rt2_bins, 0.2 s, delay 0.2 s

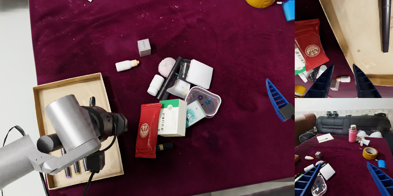R 344 -307 255, 93 28 -24, 29 -96 -3, 102. L 353 127 85, 19 -19 -96, 28 95 -13, 43. Camera 166 64 1010, 24 -5 -97, -20 -98 0

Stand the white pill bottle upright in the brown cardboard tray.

0 128 128 128 128 128 128 0 151 97 130 116 123 104 149
